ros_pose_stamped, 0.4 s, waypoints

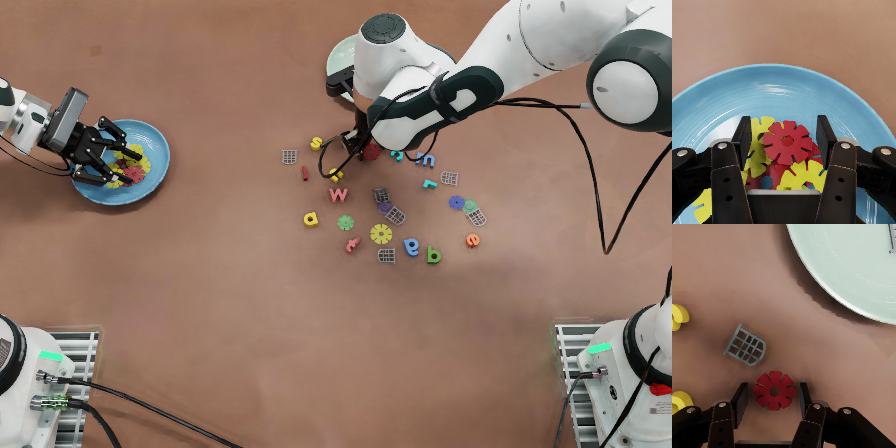R 447 -94 11, 0 0 -100, 49 -87 0, 53. L 396 388 31, -18 -77 -61, -98 22 0, 53. Camera -214 -5 1083, 42 -1 -91, -2 -100 0
right_pose: {position: {x: 0.4469, y: -0.0940, z: 0.0106}, orientation: {x: 0.968, y: 0.251, z: 0.000, w: 0.001}}
right_gripper: {position: 0.0528}
left_pose: {position: {x: 0.3964, y: 0.3880, z: 0.0314}, orientation: {x: 0.560, y: -0.700, z: 0.275, w: 0.346}}
left_gripper: {position: 0.0532}

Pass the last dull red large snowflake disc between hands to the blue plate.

right_pose: {position: {x: 0.4472, y: -0.0939, z: 0.0107}, orientation: {x: 0.968, y: 0.253, z: 0.001, w: 0.000}}
right_gripper: {position: 0.0467}
left_pose: {position: {x: 0.3962, y: 0.3880, z: 0.0314}, orientation: {x: 0.562, y: -0.703, z: 0.270, w: 0.342}}
left_gripper: {position: 0.0525}
